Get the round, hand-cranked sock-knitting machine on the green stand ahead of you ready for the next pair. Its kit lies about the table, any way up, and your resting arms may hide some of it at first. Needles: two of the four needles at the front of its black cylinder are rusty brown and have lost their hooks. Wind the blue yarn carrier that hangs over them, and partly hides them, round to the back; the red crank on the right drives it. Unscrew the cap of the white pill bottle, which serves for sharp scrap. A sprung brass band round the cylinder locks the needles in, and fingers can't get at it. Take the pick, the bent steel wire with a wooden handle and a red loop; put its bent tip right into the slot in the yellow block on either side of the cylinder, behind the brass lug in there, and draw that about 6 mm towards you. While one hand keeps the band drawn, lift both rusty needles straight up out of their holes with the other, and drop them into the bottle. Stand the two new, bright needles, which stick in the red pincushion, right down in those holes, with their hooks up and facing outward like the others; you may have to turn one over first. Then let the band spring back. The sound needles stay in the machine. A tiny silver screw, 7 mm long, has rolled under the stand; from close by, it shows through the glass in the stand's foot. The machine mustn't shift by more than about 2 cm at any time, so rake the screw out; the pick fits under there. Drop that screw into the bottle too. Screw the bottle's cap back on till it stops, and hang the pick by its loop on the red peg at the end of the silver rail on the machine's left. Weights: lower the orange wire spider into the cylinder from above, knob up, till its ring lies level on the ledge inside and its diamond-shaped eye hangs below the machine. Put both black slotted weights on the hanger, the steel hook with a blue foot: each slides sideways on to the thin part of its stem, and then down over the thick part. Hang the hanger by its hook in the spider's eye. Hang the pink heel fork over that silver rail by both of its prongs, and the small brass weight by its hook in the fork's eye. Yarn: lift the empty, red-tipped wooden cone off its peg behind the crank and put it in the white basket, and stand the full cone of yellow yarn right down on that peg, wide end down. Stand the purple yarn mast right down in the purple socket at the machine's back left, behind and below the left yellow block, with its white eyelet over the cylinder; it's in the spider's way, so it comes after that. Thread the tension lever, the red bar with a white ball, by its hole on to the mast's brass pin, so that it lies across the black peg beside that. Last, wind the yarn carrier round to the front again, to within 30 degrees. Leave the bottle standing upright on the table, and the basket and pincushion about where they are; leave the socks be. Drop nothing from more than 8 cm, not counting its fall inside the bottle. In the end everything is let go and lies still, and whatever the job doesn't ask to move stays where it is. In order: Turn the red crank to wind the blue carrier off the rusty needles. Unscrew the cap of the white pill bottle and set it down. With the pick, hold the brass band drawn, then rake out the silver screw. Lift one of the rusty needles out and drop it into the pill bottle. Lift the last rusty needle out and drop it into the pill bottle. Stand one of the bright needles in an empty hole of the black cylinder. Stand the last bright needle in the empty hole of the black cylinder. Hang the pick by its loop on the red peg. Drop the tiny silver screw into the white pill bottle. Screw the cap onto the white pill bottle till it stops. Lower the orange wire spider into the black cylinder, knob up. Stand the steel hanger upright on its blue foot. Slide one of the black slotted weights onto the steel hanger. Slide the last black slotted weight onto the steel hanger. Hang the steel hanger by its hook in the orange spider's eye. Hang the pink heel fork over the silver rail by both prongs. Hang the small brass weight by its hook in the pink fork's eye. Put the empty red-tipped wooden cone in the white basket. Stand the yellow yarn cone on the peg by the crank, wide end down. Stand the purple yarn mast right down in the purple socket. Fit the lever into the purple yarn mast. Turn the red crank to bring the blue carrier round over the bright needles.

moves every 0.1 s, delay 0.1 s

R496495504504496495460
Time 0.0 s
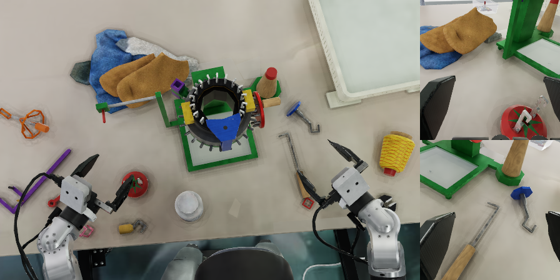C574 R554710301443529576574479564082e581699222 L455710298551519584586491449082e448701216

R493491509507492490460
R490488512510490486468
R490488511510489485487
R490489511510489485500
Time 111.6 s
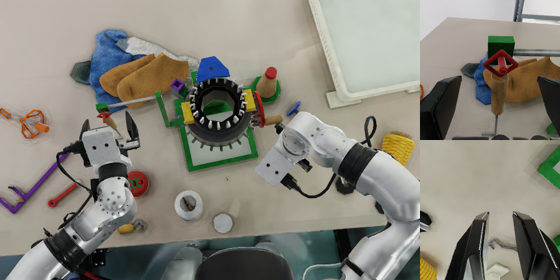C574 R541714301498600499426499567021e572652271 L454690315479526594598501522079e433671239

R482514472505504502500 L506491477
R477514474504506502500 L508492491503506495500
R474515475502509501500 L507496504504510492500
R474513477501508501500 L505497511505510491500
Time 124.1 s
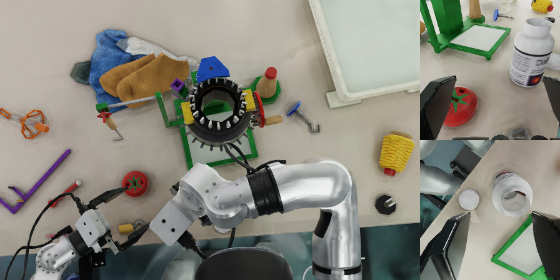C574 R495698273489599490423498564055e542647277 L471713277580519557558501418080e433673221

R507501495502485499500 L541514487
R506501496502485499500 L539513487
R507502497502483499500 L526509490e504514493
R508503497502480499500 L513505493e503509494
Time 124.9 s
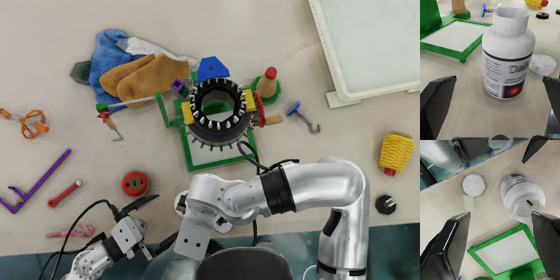C574 R500700271496600492403498523055e547647278 L483718275580520556557501418080e434678218

R510511500501477498500 L504499497
R509513500501477498500e505501500 L502500498
R509516500501478499500e504501500
R509517499501478499500
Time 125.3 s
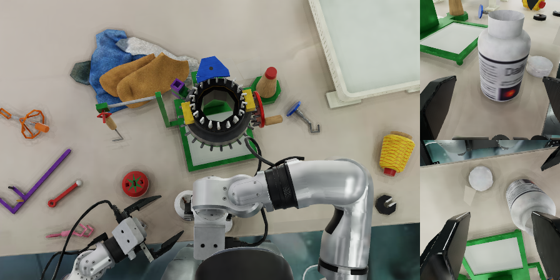C574 R504704271500600494400500495055e549649278 L484717274581520555557500418080e434678218

R510520498501478500500
R510522496501478500500
R510524495501478500500
R509524495501480500500
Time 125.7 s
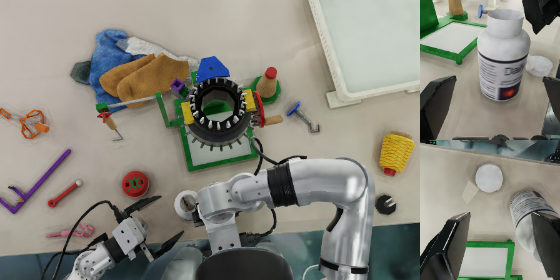C574 R507711271501600497405500469055e550652279 L484718274581520555557500418080e434678218

R507519495501485500500
R505516495501488500500
R504515495500491500500
R504514495499492500500
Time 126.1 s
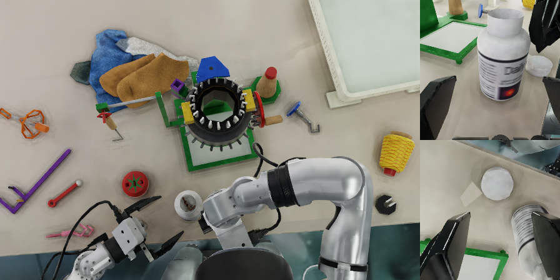C574 R509717271501600500411501454055e550655280 L484718274581520555557500418080e434679218

R504512495499494500500
R503510495499494500500
R503510494499495500500
R503510494499495500500
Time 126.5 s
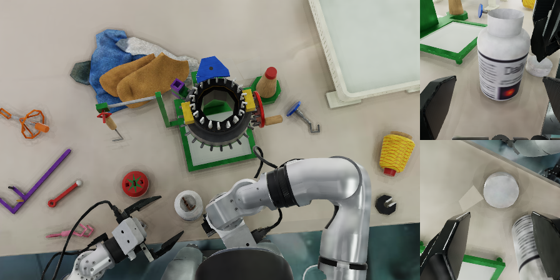C574 R509720271501600501414501448055e550657280 L484718274581520555557500418080e434679218

R503509494499495500500
R502506495498497500500
R502503495
R501502496
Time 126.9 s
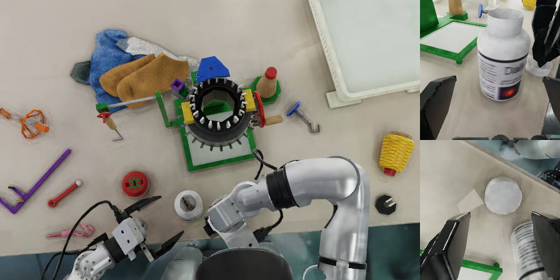C574 R510722271501600501417501445055e550658280 L484718274581520555557500418080e434679218

R501502496
R501502496
R501502496
R501501497
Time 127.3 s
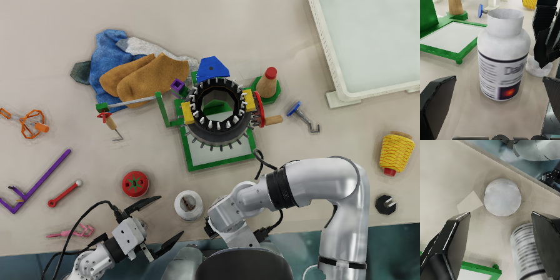C574 R510722270501600500417501445055e550658280 L484718274581520555557500418080e434679218

R501501498
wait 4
R499507499 L508502503
R499513498 L516504506
R498512499 L514504504
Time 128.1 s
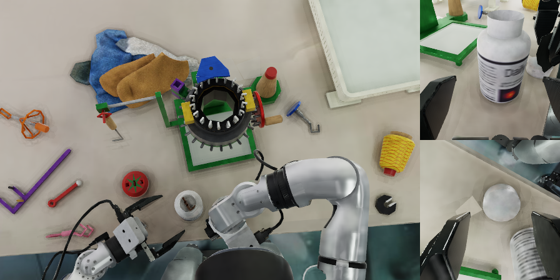C574 R510725268501600498417500444055e550659281 L486718276581519556557501418080e435680219

R499509502 L512505504
R499508502 L512504505
R499508502 L513504506
R499505501 L508504502
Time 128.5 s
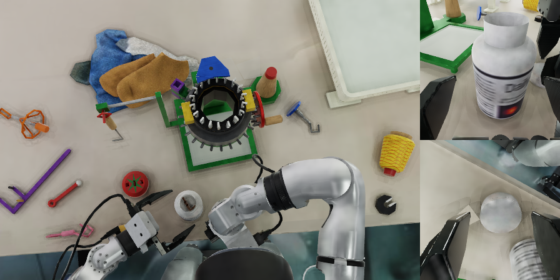C574 R510728268501600498417500444055e549662281 L490719278581519555556501417080e436684220

R499504502 L506503502
R499504501 L507502503
R499504501 L508501504
R499504501 L508502503
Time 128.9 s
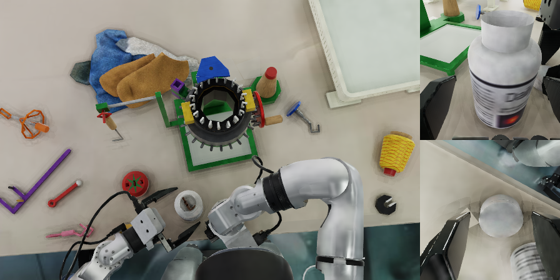C574 R510729269501600499417500444055e549663281 L492720279581520555556500417080e436686221

R499505501 L508502503
R499504501 L507502503
R499502501 L504501501
hold
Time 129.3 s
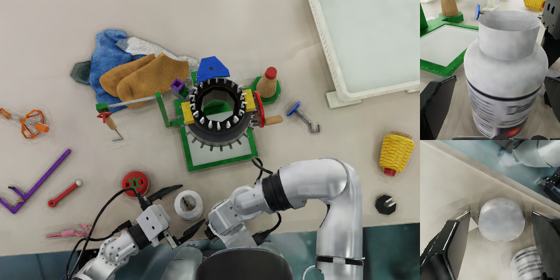C574 R510730269501600499417500444055e549664281 L494721280581520555556500417080e437688222

hold
hold
hold
hold
